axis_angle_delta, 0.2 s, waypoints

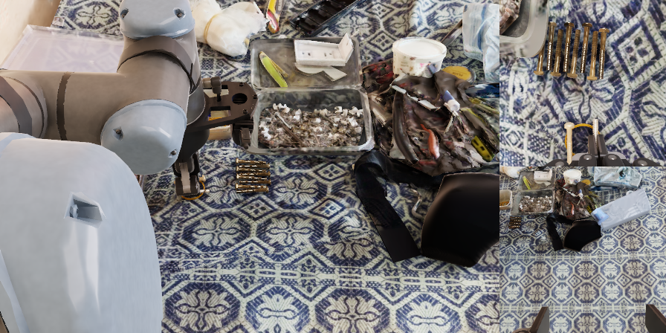R 375 -305 470, 47 1 -88, 1 -100 -1, 88. L 707 99 18, 1 -4 -100, -99 -15 -1, 4. Camera 158 -8 769, 62 3 -79, 3 -100 -1

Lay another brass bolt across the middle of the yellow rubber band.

left position: 0.0 0.0 -0.2; rotation: -0.75 0.58 -0.33 0.2; gripper: 0.0
